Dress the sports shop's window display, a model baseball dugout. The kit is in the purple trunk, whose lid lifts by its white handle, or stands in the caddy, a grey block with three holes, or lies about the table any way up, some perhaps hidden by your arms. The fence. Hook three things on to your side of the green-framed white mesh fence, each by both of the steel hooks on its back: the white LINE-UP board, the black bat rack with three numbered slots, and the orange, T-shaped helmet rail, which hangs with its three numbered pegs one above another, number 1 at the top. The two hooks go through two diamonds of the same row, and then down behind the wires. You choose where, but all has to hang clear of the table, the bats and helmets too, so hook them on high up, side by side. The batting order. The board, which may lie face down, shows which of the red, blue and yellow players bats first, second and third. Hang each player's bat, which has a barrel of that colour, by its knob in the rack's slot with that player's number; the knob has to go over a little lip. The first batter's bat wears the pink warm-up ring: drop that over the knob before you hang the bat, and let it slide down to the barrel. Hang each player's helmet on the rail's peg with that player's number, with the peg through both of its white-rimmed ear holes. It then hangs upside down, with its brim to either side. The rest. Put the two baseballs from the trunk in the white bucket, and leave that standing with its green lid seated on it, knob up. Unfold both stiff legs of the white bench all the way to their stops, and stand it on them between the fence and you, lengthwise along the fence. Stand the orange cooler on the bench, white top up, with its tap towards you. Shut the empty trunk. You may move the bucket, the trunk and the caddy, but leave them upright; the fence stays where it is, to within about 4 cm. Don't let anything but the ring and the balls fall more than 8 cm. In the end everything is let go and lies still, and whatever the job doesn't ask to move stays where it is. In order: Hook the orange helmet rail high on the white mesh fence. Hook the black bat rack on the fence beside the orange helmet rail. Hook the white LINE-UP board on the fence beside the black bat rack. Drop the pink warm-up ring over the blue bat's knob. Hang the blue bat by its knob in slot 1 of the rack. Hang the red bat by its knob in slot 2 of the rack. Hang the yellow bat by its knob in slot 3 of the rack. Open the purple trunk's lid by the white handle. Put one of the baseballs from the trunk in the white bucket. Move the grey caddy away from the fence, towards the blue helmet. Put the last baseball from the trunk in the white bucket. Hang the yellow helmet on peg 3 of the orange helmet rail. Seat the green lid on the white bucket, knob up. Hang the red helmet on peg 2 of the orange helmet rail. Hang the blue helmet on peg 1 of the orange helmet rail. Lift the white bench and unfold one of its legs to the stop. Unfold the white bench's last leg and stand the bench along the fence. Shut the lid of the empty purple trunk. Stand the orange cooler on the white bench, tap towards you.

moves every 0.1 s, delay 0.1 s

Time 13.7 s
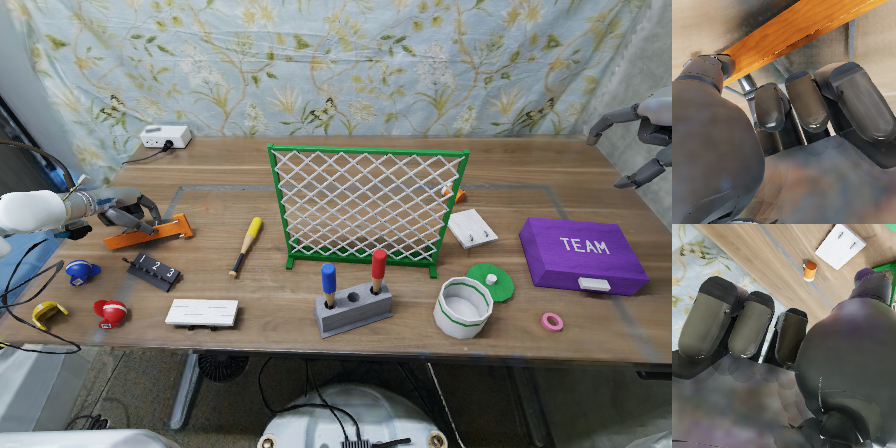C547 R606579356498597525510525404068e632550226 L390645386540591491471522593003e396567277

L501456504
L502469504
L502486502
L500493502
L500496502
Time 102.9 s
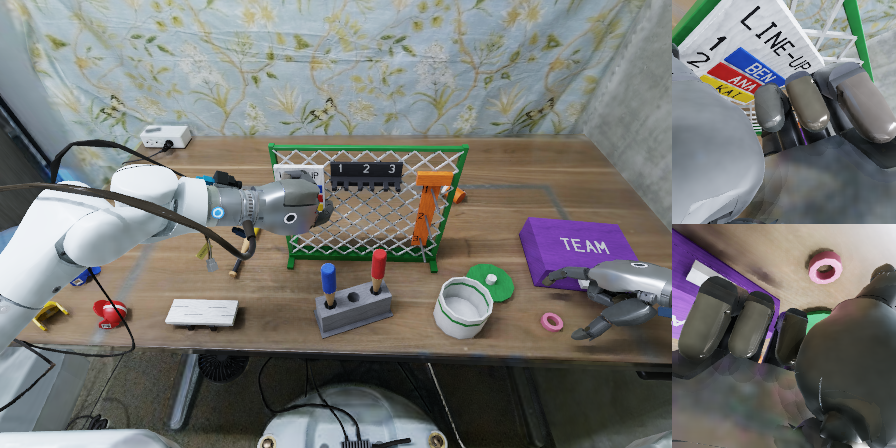C547 R607644329475597499502500400092e617575219 L481608370502532595600501498084e397579255

L500508500501500499490
L500505500
L500504499e498498500
hold
hold
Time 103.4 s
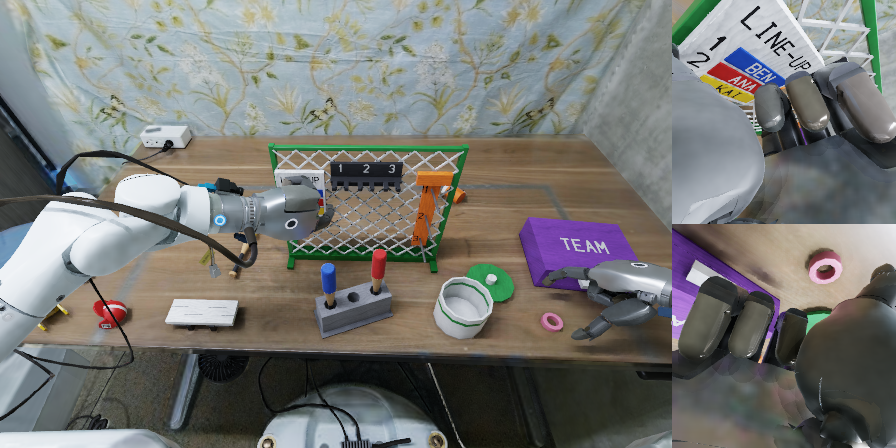C547 R607644329475597499502500400092e617575219 L481609369502531595600500498084e397579254

hold
hold
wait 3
L500500500500500500514
L500500500500500501512
L500500500500500501512
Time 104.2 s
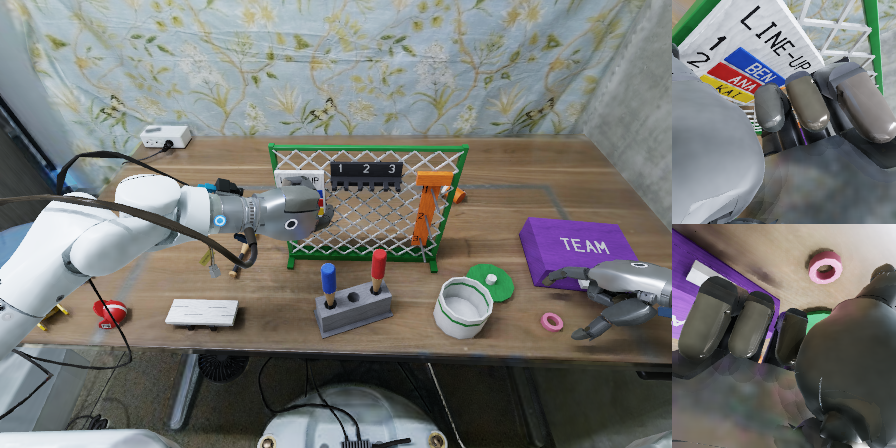C547 R607644329475597499502500400092e617575219 L481610369502531595600500498090e397579254

hold
hold
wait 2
L500499496
L500497491
L500491475500500499500
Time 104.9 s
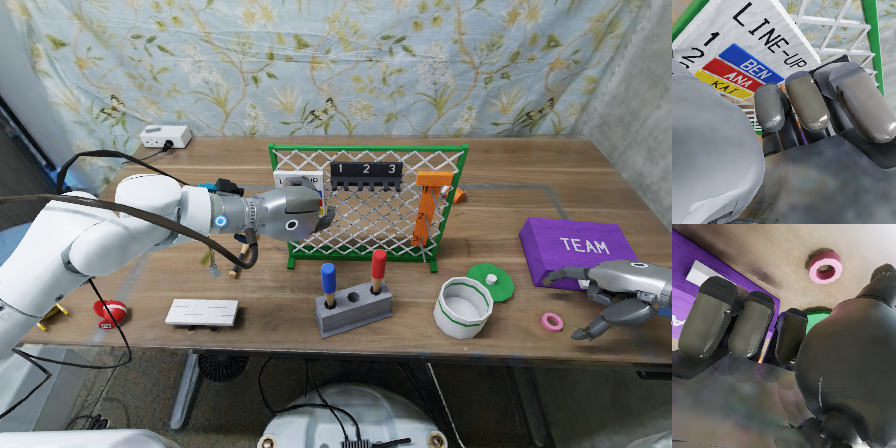C547 R607644329475597499502500400092e617575219 L481609368502531595600501498092e396578251

L499486462500500498500
L506483453499501495500
L512481452499502491500
L517488451498507492500e491484465
L519498450497511495500e489480473
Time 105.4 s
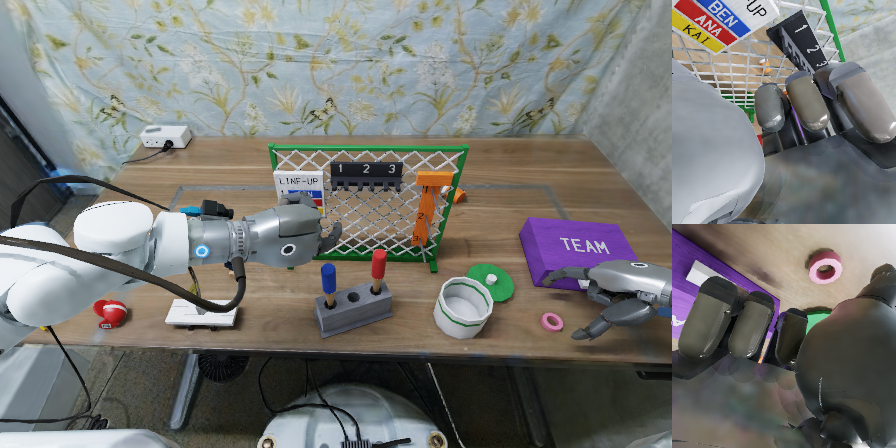C547 R607644329475597499502500400092e617575219 L487602346510532594599490493092e393574237

L517513452499516500500
L515523454501519502500
L503537461504520504500
L493546467506521505500
L489542477504516505500e490482509
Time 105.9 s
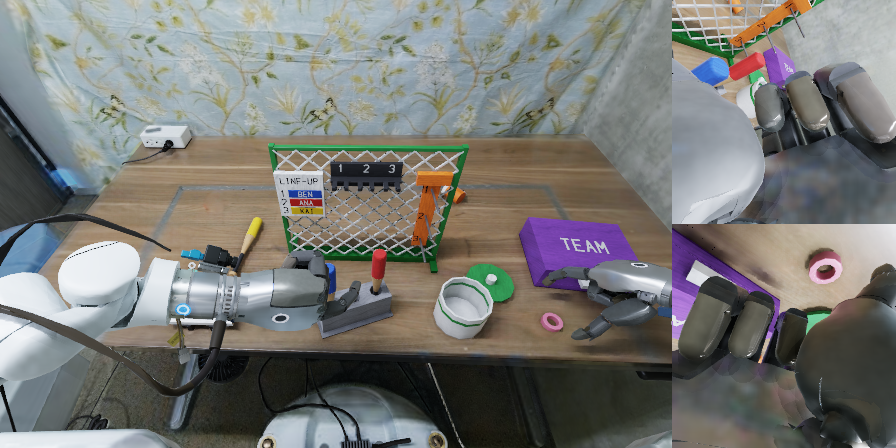C547 R607644329475597500502500400092e617575219 L492613326540527588591496460092e388566231

L491531486503510503500e490482514
L495515494502505502500
L497508498
hold
hold
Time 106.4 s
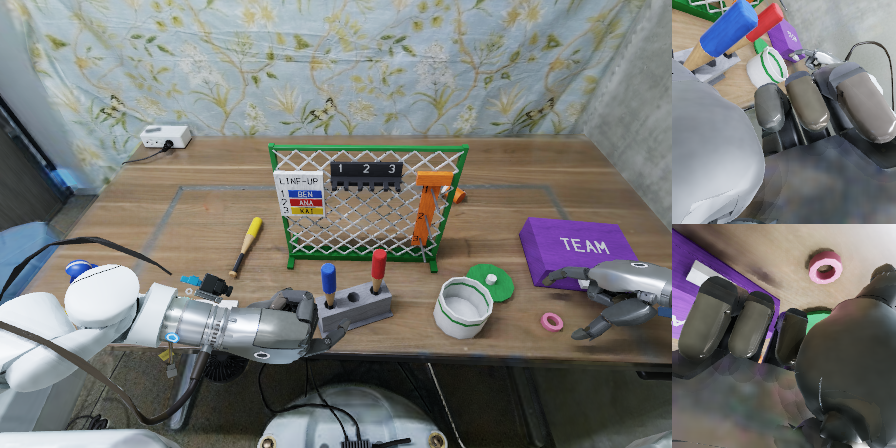C547 R607644329475597500502500400092e617575219 L490621322547527584587500452092e386562234

hold
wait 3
R499505500500499500462 L501501503500500500460
R499510500500499500462 L503502506500499500460
R497514499500499500484 L503503508500499500474
R497515499500498500500 L504503508500499499494e500502510
